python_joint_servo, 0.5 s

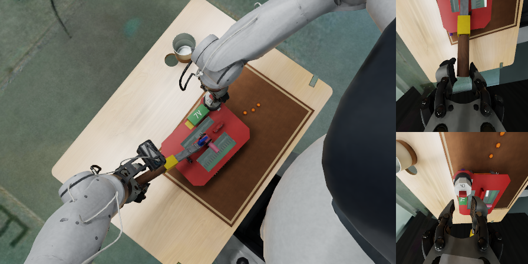R joints -11 -54 -17 -93 151 15 -63, 357 -143 164, 0 0 -100, -99 12 0, 37. L joints -26 -64 66 -96 31 -25 0, 359 171 225, -7 -31 -95, -97 24 0, 28. Camera 224 105 1109, 10 -14 -98, -80 -60 0
right.servo_j([-0.195, -0.946, -0.303, -1.624, 2.636, 0.257, -1.093])
right.gripper.move(0.037)
left.servo_j([-0.451, -1.117, 1.144, -1.674, 0.549, -0.436, -0.005])
left.gripper.move(0.028)

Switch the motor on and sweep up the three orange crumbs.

right.servo_j([-0.195, -0.946, -0.304, -1.624, 2.635, 0.259, -1.093])
right.gripper.move(0.036)
left.servo_j([-0.499, -1.192, 1.119, -1.679, 0.482, -0.486, -0.089])
left.gripper.move(0.022)
